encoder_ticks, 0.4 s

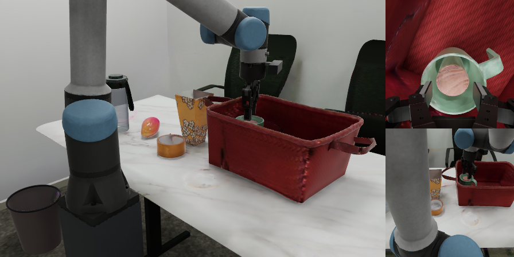R joints -212 -84 117 -122 -90 40, 470 -137 141, -1 0 -100, -95 -30 1, 50. Camera -435 -649 470, 73 59 -35, 63 -78 0
-366,1087,3377,660,1024,2505,50

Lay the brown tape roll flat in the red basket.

-350,970,3338,813,1025,2521,50
